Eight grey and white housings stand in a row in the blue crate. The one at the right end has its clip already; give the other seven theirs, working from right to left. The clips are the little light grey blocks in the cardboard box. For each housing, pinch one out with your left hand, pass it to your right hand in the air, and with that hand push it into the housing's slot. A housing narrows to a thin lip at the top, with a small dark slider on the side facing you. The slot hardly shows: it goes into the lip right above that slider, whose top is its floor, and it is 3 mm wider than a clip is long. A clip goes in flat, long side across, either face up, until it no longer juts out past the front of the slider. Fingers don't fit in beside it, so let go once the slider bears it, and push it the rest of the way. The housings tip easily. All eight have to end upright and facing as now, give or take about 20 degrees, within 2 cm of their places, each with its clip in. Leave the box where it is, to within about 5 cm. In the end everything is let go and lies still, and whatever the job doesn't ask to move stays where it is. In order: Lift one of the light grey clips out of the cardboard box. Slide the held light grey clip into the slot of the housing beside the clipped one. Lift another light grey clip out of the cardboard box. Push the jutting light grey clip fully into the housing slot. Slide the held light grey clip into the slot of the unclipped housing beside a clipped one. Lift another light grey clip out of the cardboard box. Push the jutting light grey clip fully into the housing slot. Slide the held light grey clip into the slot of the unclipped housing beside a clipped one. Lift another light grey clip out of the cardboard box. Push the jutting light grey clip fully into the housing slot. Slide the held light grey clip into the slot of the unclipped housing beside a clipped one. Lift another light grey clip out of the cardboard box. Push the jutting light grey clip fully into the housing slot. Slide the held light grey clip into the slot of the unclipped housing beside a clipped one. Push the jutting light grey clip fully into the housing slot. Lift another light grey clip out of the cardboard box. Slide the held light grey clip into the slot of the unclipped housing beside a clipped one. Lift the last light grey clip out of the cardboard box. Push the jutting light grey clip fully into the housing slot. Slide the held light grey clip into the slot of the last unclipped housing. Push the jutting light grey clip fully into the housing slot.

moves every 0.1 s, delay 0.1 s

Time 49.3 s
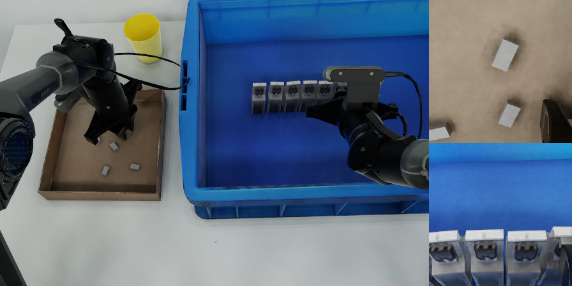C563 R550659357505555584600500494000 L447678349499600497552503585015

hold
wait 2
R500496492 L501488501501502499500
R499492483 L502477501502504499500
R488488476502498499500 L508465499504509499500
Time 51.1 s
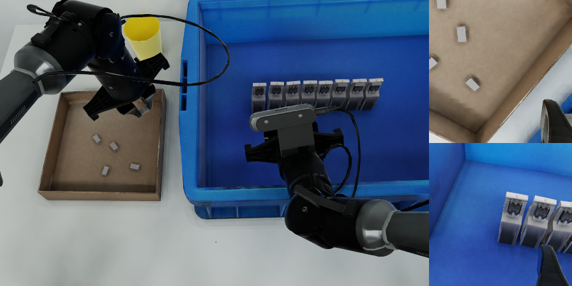C563 R522648338497544590599488510028 L462648344506599513581488558015

R469487480506497495500 L537476495506515496500
R479490485504498497500 L528481497505511497500
R479490485504499497500 L528483497505511497500
R476490484504498496500 L532483496506512496500
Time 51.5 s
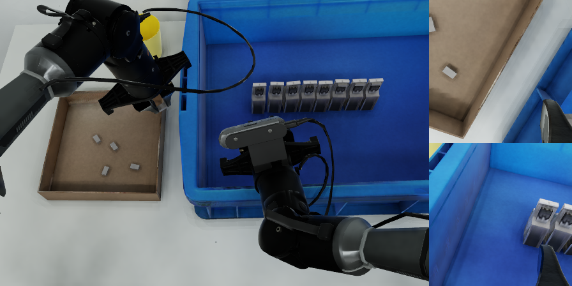C563 R512644333494540591598483514028 L471643343510598516587484546015

R471488482505497495500 L537482496507514496500
R478491485504498496500 L529485497506510497500
R483491495504499497500 L527485498505509497500
R485492503504499497500 L526486499505509496500
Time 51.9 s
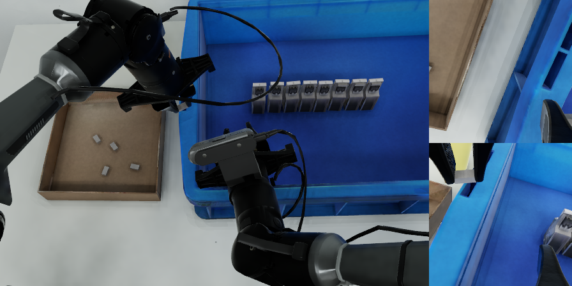C563 R501641328491536593596478518028 L481639340514597519592480533015

R486491506503499497500 L526487499505509497500
R488492506503499498500 L523491499504509497500
R490493506503499498500 L520493500503507497500
R492495505 L516495501503506498500
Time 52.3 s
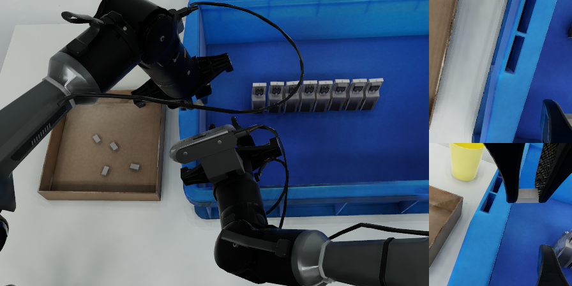C563 R496639330490534593595475519028 L488635339518596521594477524015

R493495504 L515495501503505498500
R496496503502500499500 L512496501502504498500
R498497505 L509497503502502498500
R499497507 L506498503
